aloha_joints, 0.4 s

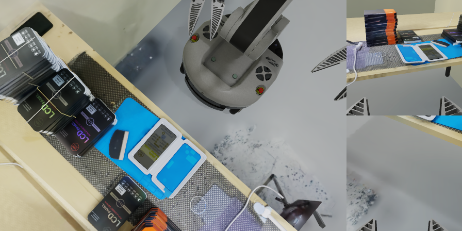R joints -12 -51 -86 -102 101 -43 -30, 379 -86 77, 51 28 -81, 50 -87 1, 59. L joints 96 18 -21 -138 -13 63 -26, 326 284 179, 87 -24 -43, -26 -96 0, 82. Base. Camera 724 94 702, -13 -11 -99, -66 75 0
[1.676, 0.310, -0.358, -2.412, -0.233, 1.107, -0.452, 0.69, -0.202, -0.898, -1.495, -1.788, 1.758, -0.756, -0.522, 0.49, 0.000, 0.000, 0.000]

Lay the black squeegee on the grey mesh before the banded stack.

[1.676, 0.310, -0.358, -2.412, -0.233, 1.107, -0.452, 0.70, -0.151, -0.923, -1.563, -1.792, 1.799, -0.709, -0.519, 0.50, 0.000, 0.000, 0.000]
